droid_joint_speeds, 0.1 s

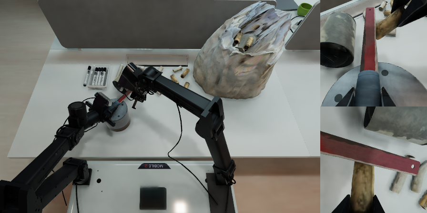R joints 52 120 116 -60 13 -22, 344 65 151, 42 19 -89, 87 -37 33, 22. L joints -10 49 21 2 25 16, 280 182 134, 72 -56 -42, -63 -78 -4, 26. Camera -158 -18 879, 51 -1 -86, 0 -100 1

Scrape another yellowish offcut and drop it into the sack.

[0.00, -0.12, -0.06, -0.07, 0.00, 0.00, 1.00, 0.06, 0.03, 0.00, 0.03, 0.10, 0.01, 1.00]
